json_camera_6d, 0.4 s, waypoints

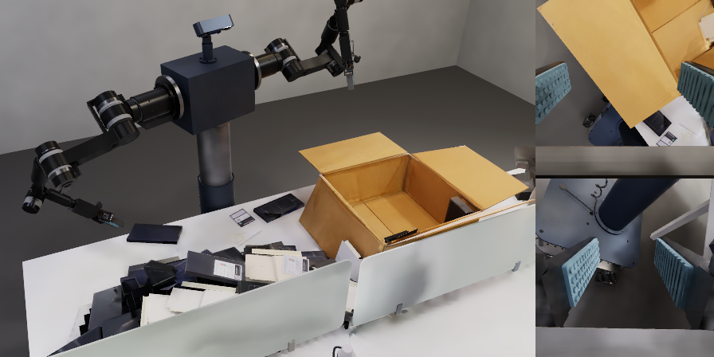R -626 191 2138, 74 43 52, 63 -15 -76, 48. L 341 -373 2075, 20 91 36, -17 39 -91, 84. Camera 1344, 0 -83 -56
{"right": {"position": [-0.626, 0.191, 2.138], "rotation": [0.253, -0.890, 0.380, 0.627, -0.148, -0.765], "gripper": 0.048}, "left": {"position": [0.341, -0.373, 2.075], "rotation": [0.967, -0.119, -0.227, -0.165, 0.389, -0.906], "gripper": 0.084}}

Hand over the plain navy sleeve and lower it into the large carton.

{"right": {"position": [-0.603, 0.195, 2.097], "rotation": [0.035, -0.759, 0.650, 0.460, -0.565, -0.685], "gripper": 0.050}, "left": {"position": [0.341, -0.373, 2.074], "rotation": [0.967, -0.118, -0.227, -0.165, 0.388, -0.907], "gripper": 0.084}}
